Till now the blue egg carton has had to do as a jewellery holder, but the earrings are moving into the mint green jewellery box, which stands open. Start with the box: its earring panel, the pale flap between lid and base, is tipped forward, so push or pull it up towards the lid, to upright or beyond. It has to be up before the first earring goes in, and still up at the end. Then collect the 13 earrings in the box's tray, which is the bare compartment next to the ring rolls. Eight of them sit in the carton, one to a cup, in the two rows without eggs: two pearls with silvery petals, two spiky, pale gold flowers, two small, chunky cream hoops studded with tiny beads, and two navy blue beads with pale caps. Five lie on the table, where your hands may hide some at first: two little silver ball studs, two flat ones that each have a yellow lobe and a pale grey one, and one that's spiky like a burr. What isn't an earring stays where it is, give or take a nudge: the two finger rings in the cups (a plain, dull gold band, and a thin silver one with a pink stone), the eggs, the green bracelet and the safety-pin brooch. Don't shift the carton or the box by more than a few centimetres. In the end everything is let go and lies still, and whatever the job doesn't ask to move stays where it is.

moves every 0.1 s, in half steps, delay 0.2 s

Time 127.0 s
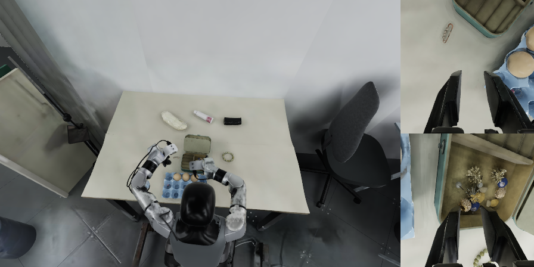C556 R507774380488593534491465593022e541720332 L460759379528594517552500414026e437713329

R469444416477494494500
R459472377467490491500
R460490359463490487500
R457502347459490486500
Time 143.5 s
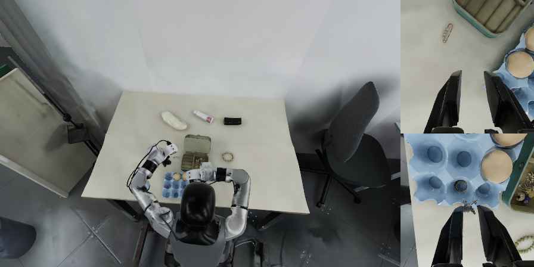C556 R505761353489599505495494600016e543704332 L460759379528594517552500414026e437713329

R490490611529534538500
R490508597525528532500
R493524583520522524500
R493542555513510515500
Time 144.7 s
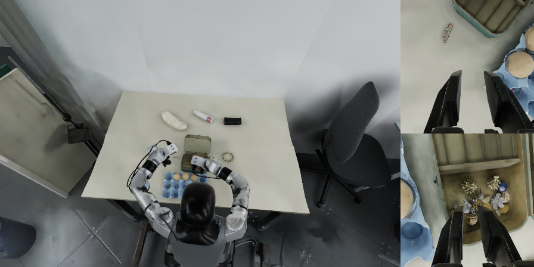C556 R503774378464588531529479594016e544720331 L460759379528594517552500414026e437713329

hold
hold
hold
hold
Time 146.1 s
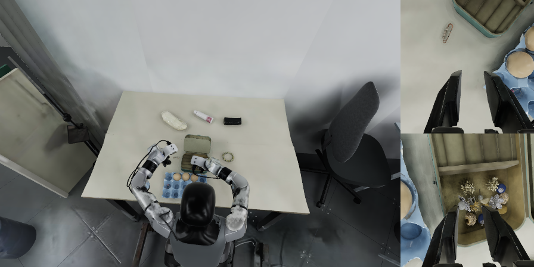C556 R502774378464588531527478594025e544720331 L460759379528594517552500414026e437713329

hold
hold
R502474498
R504446498
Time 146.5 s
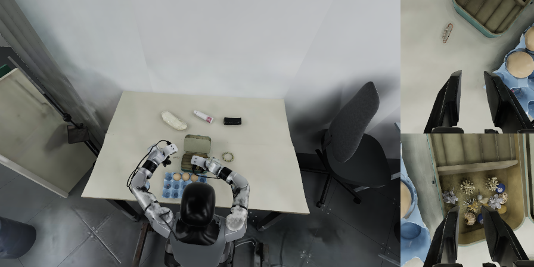C556 R503774379464588532528478593024e545720331 L460759379528594517552500414026e437713329

R537436487490504499500
R564442472482506500500
R601464459476510500500
R610480450472510500500
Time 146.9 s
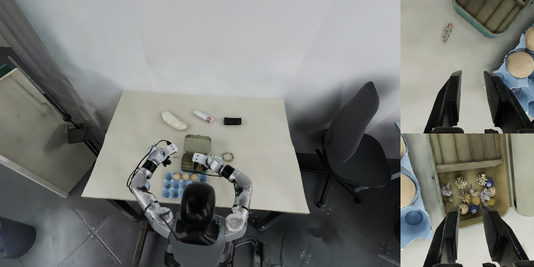C556 R507765378465589531529479593024e549715331 L460759379528594517552500414026e437713329

R614490448472510500500
R614498448470510501500
R593500458476508500500
R571502468482506500500
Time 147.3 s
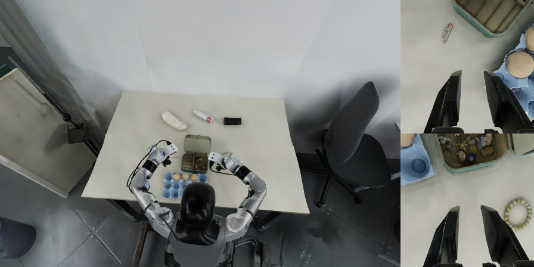C556 R528761371468592521537492592024e561709325 L460759379528594517552500414026e437713329

R539504483490502499500
R519504492494502501500
R506504497
R506502499
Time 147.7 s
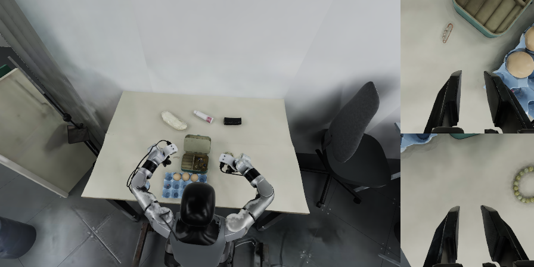C556 R539760366468594513539501592024e567707320 L460759379528594517552500414026e437713329

R506502499
R506502499
R506502499
R506502499
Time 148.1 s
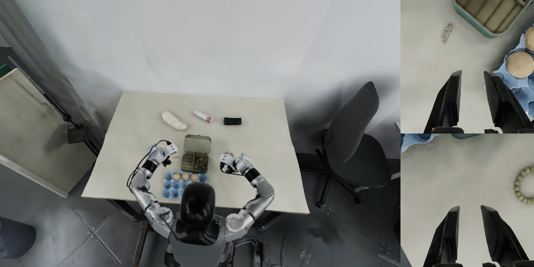C556 R539760366467594512539502592024e567707320 L460759379528594517552500414026e437713329

R504502500
R504502500
R504502500
R504502500
R504502500
R504502500
R504502500
R504502500
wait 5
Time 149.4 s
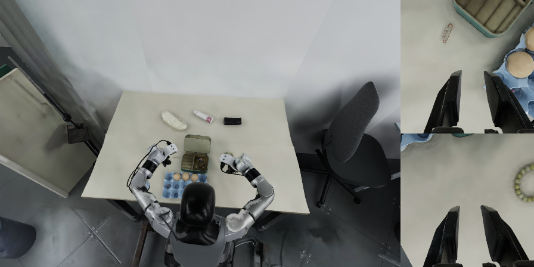C556 R539761366468594512540502592024e567707320 L460759379528594517552500414026e437713329

hold
hold
hold
hold
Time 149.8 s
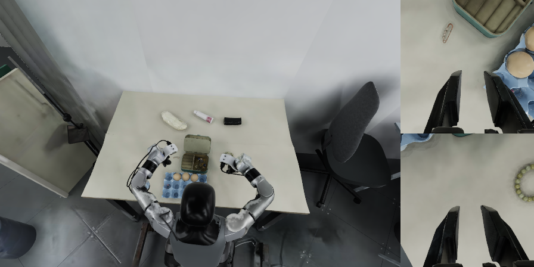C556 R540761366468594512540502592024e567707320 L460759379528594517552500414026e437713329

hold
hold
hold
hold
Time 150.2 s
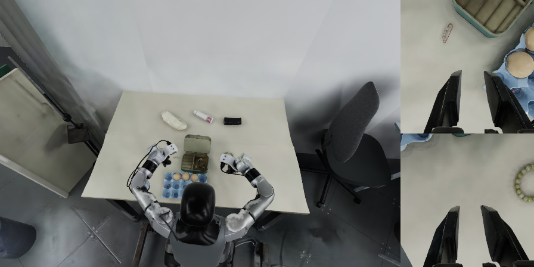C556 R540761366468594512540502592024e567707320 L460759379528594517552500414026e437713329

done
